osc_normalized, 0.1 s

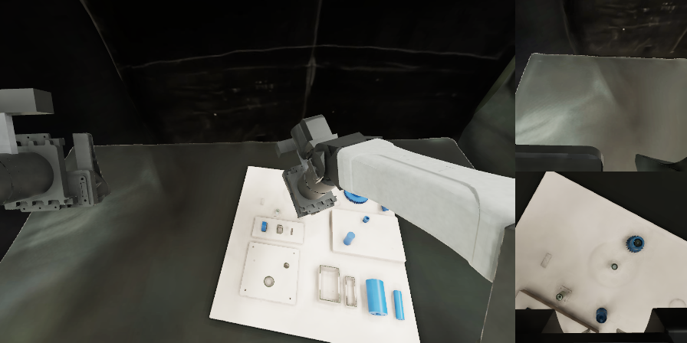R 356 -152 44, 35 10 -93, 26 -97 0, 29. L 334 249 215, 73 1 -69, -1 -100 -2, 74. Camera 86 -31 546, 63 -3 -78, -7 -100 -2

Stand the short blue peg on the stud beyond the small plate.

[-0.003, 0.000, 0.000, -0.001, 0.004, 0.002, 0.24, 0.000, 0.000, 0.000, 0.000, 0.000, 0.000, -1.00]
